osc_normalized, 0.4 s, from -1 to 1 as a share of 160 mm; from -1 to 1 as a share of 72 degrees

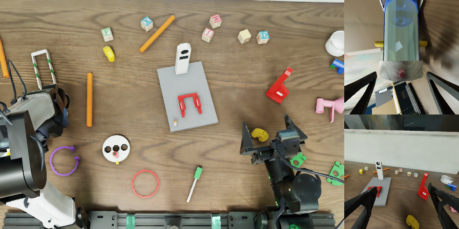R 242 -219 194, 99 16 -6, 17 -98 8, 101. L 188 448 84, -35 84 -42, 17 -38 -91, 101. Camera 40 33 856, 32 -3 -95, 0 -100 4

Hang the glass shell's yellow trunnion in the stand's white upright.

[0.000, 0.000, 0.000, 0.000, 0.000, 0.000, -1.00, -0.008, 0.024, -0.012, 0.000, 0.000, 0.000, -1.00]
